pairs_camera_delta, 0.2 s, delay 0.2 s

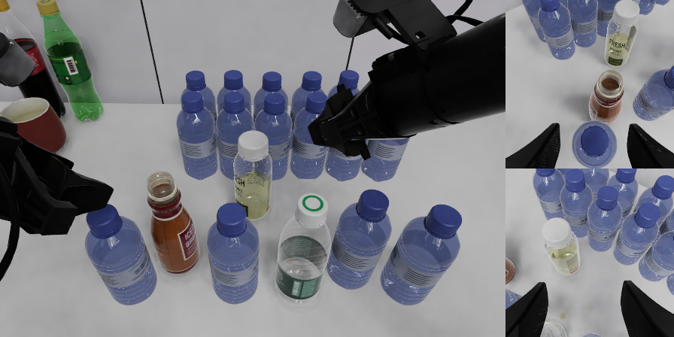R 92 -49 358, -38 9 92, 84 -37 39, 53. L -161 12 316, 38 15 91, 82 40 -40, 52. Camera 440, 1 -72 -70

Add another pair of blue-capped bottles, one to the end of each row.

R: position x=+45 y=+29 z=-23 rotation rx=-1.1 ry=+2.7 rz=+2.3 grip=+1 | L: position x=-1 y=+4 z=-3 rotation rx=-0.3 ry=-0.2 rz=+0.4 grip=+1
